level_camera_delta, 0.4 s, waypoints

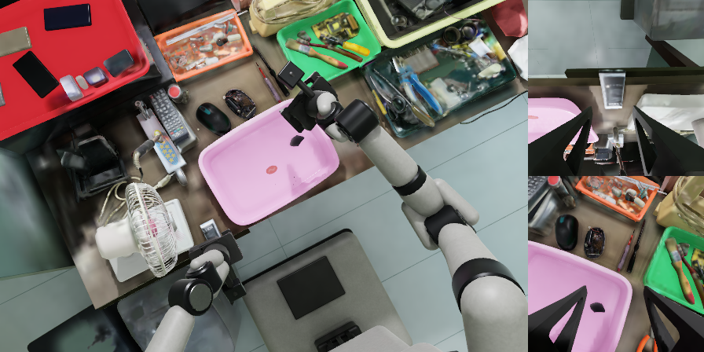R 65 979 305, -46 82 35, 62 1 79, 77. L -120 1046 -24, -14 96 26, -89 -1 -45, 54. Camera 1102, 0 99 13, 100 0 0

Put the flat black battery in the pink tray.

R500500500500500500501 L492537513500500500501
